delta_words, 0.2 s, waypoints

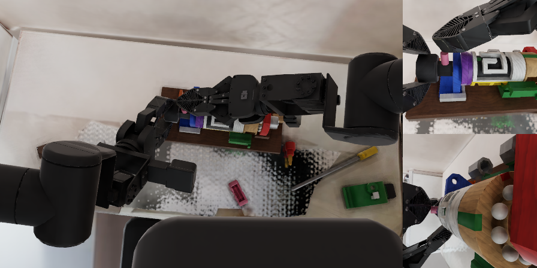R -32 746 213, -86 50 10, -12 1 -99, 0. L -70 788 212, 33 68 65, -8 71 -70, 44. Camera 855, 0 98 21, 100 0 0

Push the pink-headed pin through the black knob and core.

R right 2 tipaway 0 L right 0 tipaway 0 close 44
